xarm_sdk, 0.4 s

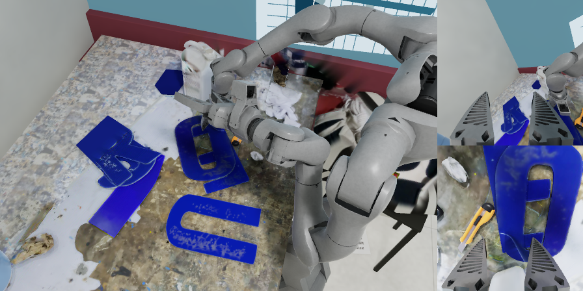R 584 -106 35, 13 -11 -99, 65 76 0, 119. L 490 132 453, 94 -21 -28, -33 -83 -46, 118. Camera -1 708 1210, 35 -49 -79, -81 -59 1
right.set_servo_cartesian([584.5, -105.9, 35.2, 180.0, 9.9, 139.2])
right.set_gripper_position(842)
left.set_servo_cartesian([490.1, 132.4, 453.1, -121.3, -57.3, -75.7])
left.set_gripper_position(839)

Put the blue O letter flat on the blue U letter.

right.set_gripper_position(841)
left.set_servo_cartesian([494.8, 55.0, 457.4, -112.3, -36.4, -98.5])
